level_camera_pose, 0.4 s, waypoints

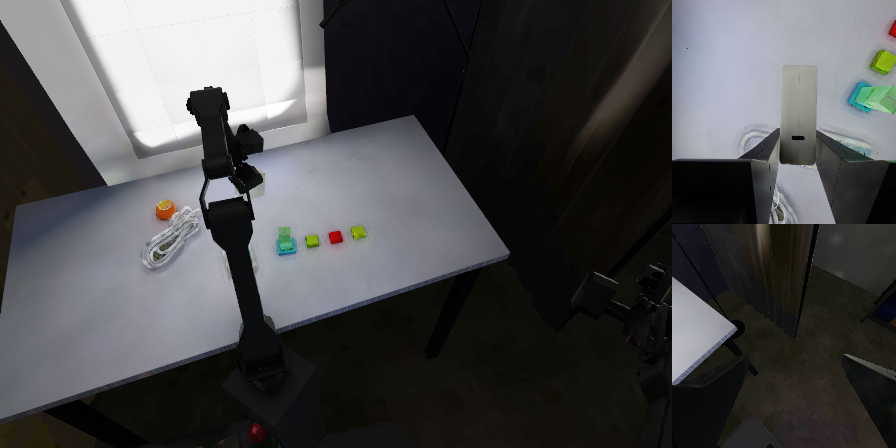R 475 590 306, 44 65 62, 82 -1 -57, 86. L -233 723 720, 12 99 10, 58 1 -81, 23. Camera 864, 0 78 63, 100 0 0
R619647327544565562582499443086 L442681430512599510558501419023

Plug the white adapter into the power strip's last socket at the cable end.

R619647327543565562583499444086 L435686417527596510543498410000
